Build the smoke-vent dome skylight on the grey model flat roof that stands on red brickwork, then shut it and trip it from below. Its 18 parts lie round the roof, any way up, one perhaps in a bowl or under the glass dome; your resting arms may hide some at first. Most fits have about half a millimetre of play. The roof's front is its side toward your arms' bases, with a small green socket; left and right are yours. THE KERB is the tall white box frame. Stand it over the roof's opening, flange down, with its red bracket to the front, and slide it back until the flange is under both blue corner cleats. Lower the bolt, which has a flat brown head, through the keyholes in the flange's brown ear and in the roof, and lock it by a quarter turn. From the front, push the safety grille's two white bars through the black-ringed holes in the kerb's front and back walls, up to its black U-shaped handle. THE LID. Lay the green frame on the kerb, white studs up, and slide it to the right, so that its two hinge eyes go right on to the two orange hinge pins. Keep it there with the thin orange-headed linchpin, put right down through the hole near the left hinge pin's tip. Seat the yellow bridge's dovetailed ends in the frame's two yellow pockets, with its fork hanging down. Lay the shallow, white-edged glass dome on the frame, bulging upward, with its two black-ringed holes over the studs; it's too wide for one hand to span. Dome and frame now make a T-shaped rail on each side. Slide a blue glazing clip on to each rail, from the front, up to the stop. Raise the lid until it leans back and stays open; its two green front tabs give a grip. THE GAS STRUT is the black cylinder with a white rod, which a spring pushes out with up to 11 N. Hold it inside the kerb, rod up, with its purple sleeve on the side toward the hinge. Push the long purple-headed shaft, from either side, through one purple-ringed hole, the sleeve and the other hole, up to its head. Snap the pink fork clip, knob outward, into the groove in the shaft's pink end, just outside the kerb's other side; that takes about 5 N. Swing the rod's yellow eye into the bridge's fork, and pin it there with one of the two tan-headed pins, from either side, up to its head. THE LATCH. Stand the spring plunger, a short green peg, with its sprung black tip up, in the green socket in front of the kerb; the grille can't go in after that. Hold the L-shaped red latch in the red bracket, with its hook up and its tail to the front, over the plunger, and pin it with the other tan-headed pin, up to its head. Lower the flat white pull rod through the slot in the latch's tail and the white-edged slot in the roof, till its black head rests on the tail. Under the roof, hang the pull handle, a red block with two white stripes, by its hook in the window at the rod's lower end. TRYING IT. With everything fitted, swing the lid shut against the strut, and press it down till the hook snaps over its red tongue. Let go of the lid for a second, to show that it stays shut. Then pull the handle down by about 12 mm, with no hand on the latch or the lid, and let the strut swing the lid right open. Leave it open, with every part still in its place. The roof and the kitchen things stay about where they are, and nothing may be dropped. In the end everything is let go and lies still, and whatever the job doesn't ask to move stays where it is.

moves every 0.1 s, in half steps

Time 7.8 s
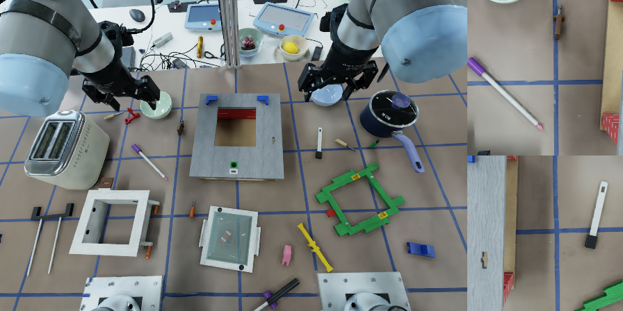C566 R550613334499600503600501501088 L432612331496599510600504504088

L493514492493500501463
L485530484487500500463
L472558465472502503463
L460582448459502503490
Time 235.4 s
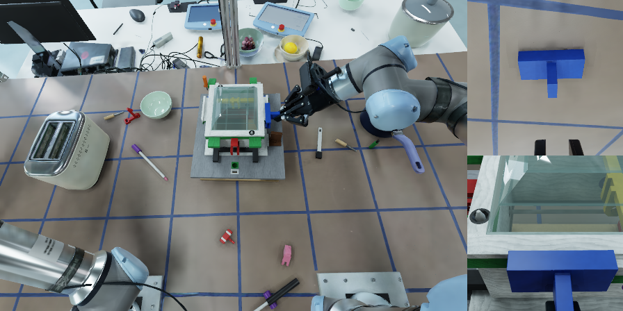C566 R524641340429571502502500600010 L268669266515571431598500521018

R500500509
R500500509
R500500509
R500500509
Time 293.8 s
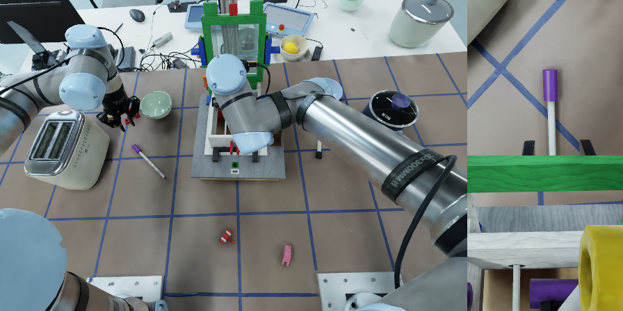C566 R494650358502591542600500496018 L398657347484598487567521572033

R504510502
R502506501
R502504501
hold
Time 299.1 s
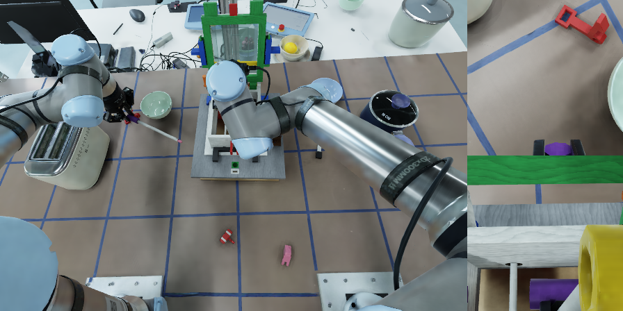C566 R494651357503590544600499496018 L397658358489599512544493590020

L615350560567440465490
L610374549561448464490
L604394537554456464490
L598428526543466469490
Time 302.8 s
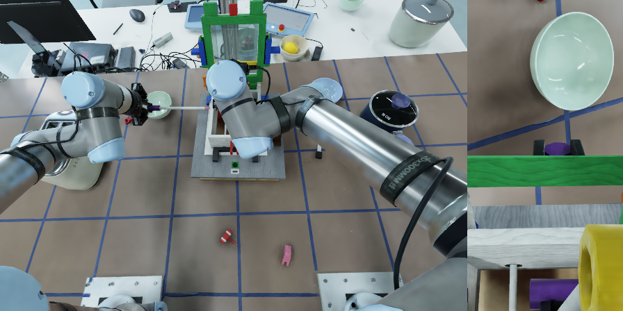C566 R494651357503590544600499496018 L417653364502587550504450587020

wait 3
L509498500
L518498499
L518498499
L515498500
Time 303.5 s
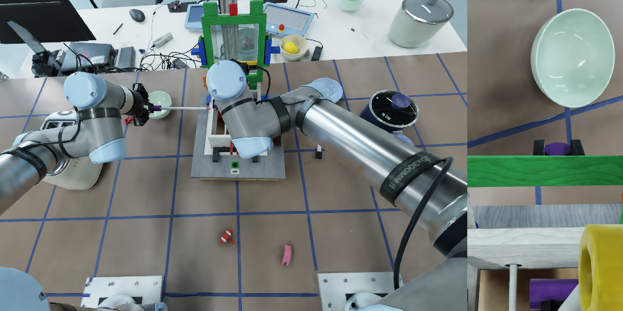C566 R494651357503590544600499496018 L418653364502587550504450587020

L509498500
L504496500
L502498501
hold
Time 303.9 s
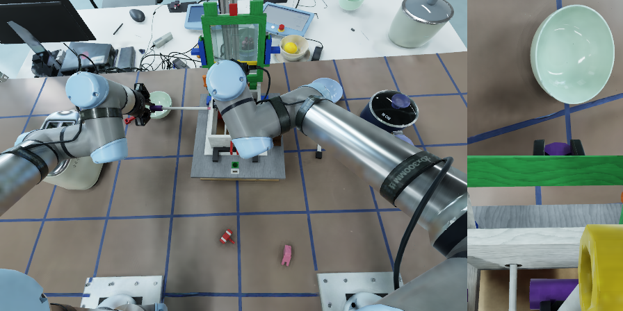C566 R494651357503590544600499496018 L419653364502587550504450587020

hold
L500498500502498501490
L503498499
L504498500
L507500499
L507500499
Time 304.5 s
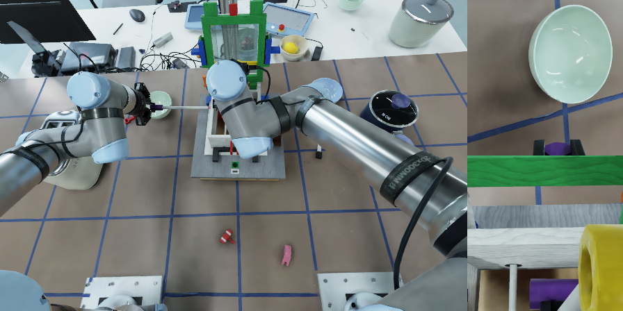C566 R494651357503590544600499496018 L420653364501586550503450586020

L507500499
L507502499
L509502500
L509502500
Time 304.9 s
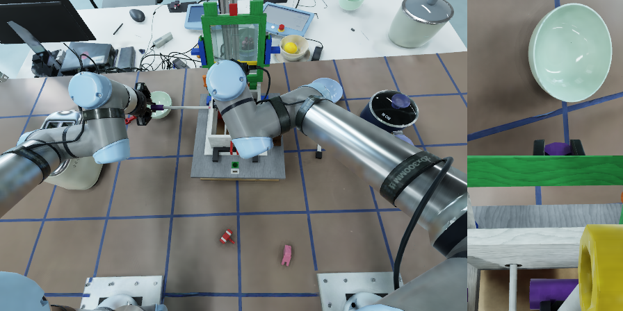C566 R494651357503590544600499496018 L420653364501586550503450586020

L512502499
L509502500
L509500500
L509500500
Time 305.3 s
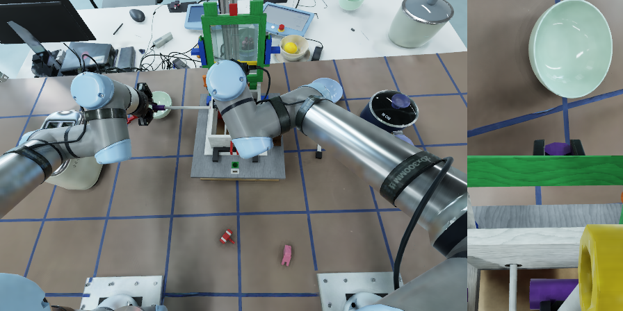C566 R494651357503590544600499496018 L422653364501586550503450586020

L509500500
L509500500
L506500501
hold
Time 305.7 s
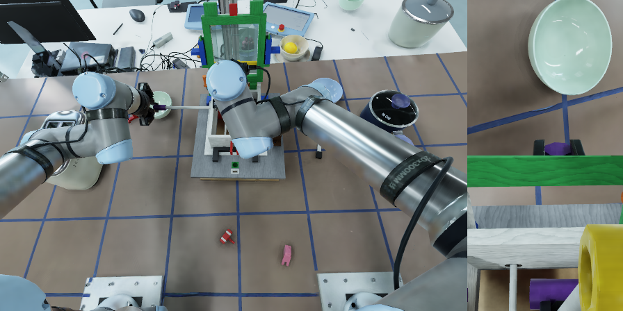C566 R494651357503590544600499496018 L423653363501586550503450586019

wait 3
L513502500
L527502499
L541502497
L552502498
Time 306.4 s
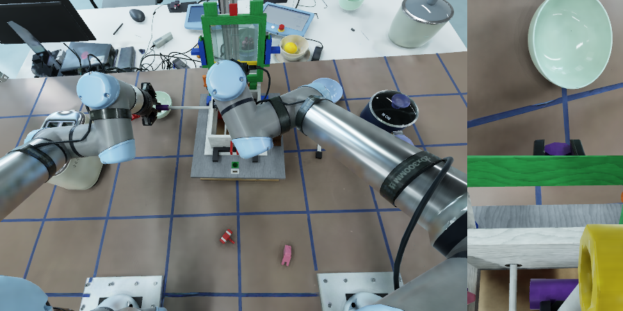C566 R494651357503590544600499496018 L426653363501586550503450586019

L552500498
L547500498
L534500498
L522500499
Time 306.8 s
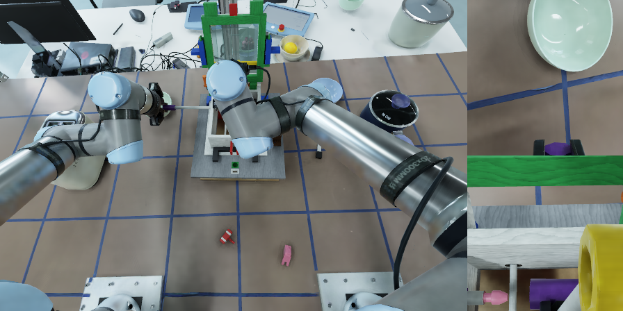C566 R494651357503590544600499496018 L431653363501586550503450586019

L512500499
L504500500
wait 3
L507500499
L512500499
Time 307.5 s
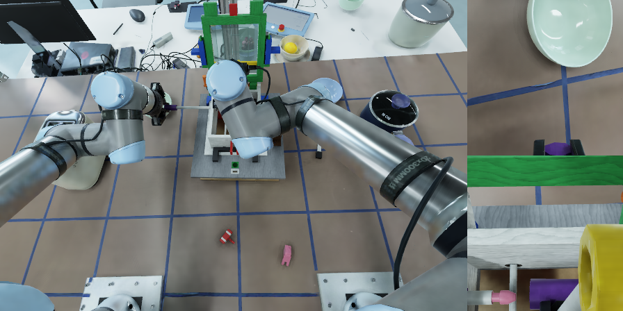C566 R494651357503590544600499496018 L432653363501586550503450586019

L512502499
L509502500
L506502501
L503500499
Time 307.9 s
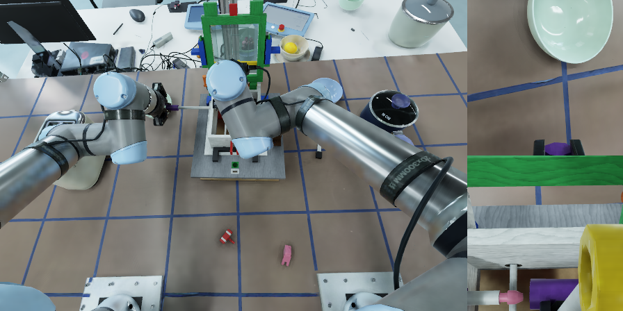C566 R494651357503590544600499496018 L434653363501586550503450586019

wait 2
L502500501
L504500500
L504500500
L506500501
L507500499
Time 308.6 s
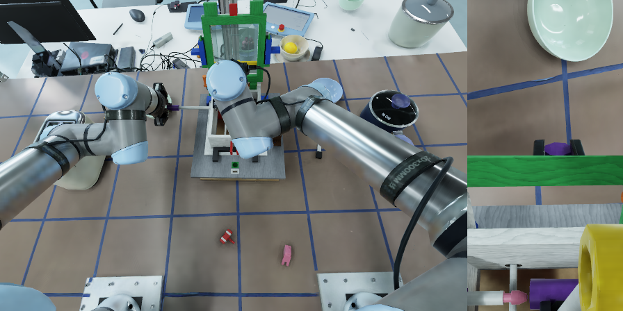C566 R494651357503590544600499496018 L434653363501586550503450586019

L509500500
L506500501
L506500501
L506500501
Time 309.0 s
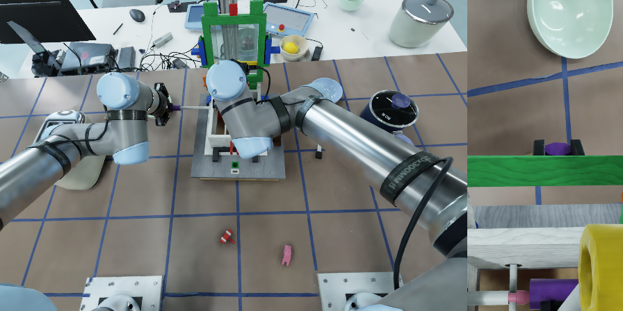C566 R494651357503590544600499496018 L435653363501586550503450586020

L506500501
L507500499
L507500499
L509500500
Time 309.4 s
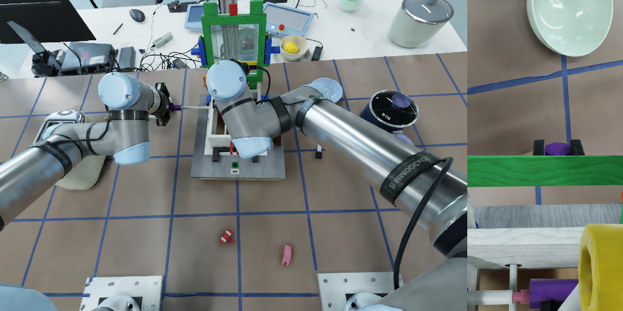C566 R494651357503590544600499496018 L436653363501586550503450586020

L507500499
L509500500
L509500500
L511500501
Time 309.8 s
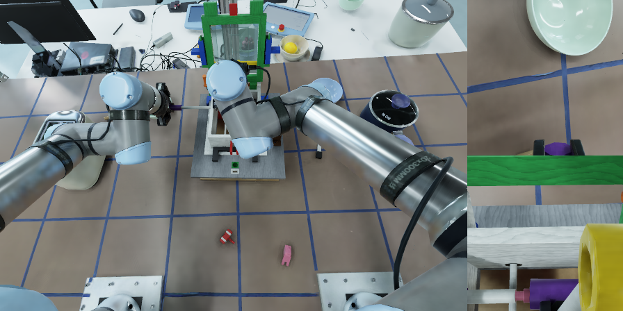C566 R494651357503590544600499496018 L437653363501586551503449586020

L511502501
L512502499
L500500500
L500500500
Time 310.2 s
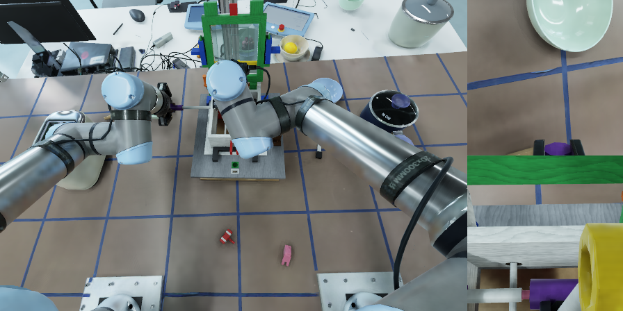C566 R494651357503590544600499496018 L438653363501586550503450586019

L496500500
L496500500
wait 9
L504500500
L504500500
L507500499
L509500500
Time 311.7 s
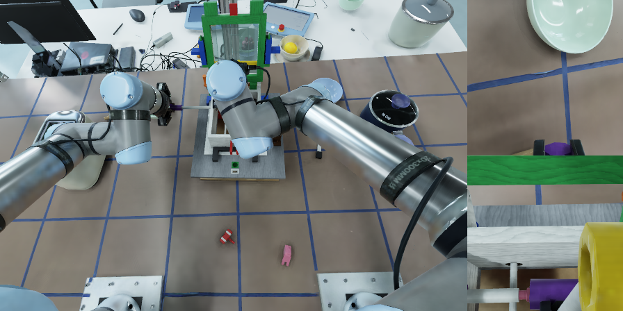C566 R494651357503590544600499496018 L437653363501586550503450586019

L509500500
L509500500
L509500500
L509500500
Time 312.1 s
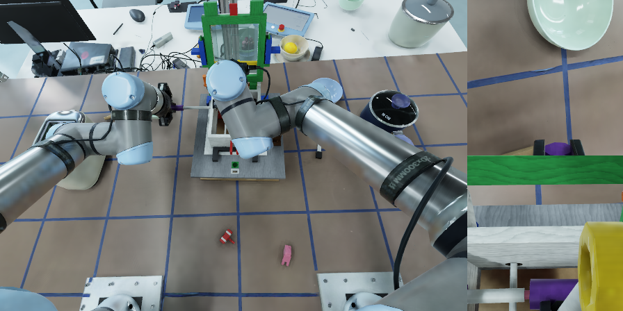C566 R494651357503590544600499496018 L438653363501586550503450586019

L508500502
L508500502
L508502502
L508502502
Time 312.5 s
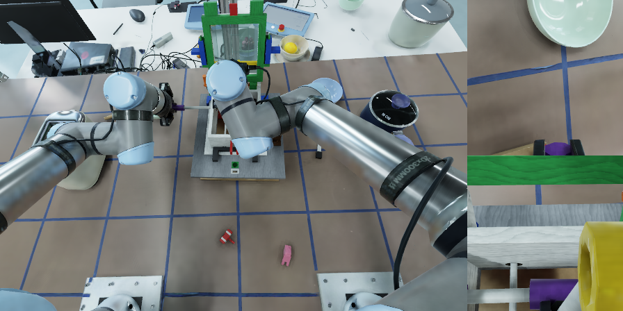C566 R494651357503590544600499496018 L439653363501586550503450586019

L508502502
L508502502
L508502502
L508502502
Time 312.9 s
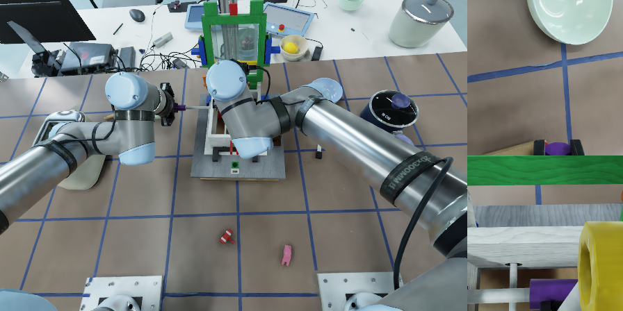C566 R494651357503590544600499496018 L440653362501586550503450586019

L506502501
L506502501
L506502501
L508502502
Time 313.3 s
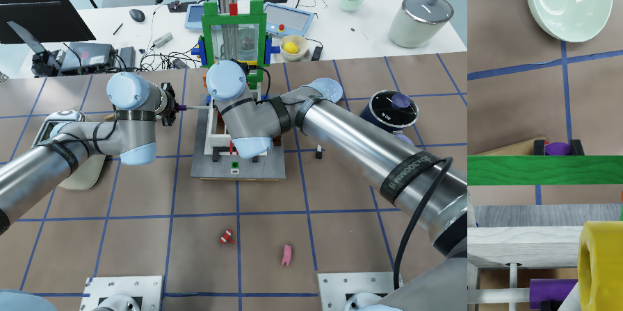C566 R494651357503590544600499496018 L441653362501586550503450586019

L508502502
L508502502
L508502502
L506502501
